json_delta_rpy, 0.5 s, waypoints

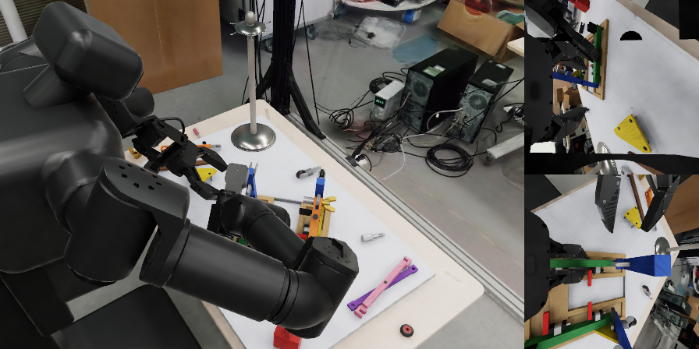R 338 22 33, 36 35 -86, 69 -72 0, 20. L 356 143 98, 61 -38 -69, 58 81 6, 93. Camera -52 -630 977, 40 59 -70, 83 -56 0

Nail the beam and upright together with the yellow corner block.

{"right": {"position": {"x": 1.1, "y": -2.1, "z": -0.9}, "rotation": {"roll": -0.2, "pitch": -0.1, "yaw": -0.2}, "grip": 0.00}, "left": {"position": {"x": -10.3, "y": 73.6, "z": -8.3}, "rotation": {"roll": 5.8, "pitch": 25.1, "yaw": 21.2}, "grip": 0.99}}
